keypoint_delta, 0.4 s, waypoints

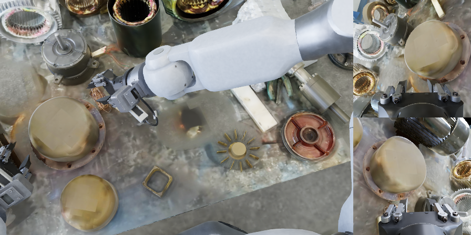R -211 823 376, -68 71 18, -52 -64 56, 41. L -376 823 224, -13 71 69, 52 64 -56, 44. Camera 1000, 0 94 35, 100 0 0

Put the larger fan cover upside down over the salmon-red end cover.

done
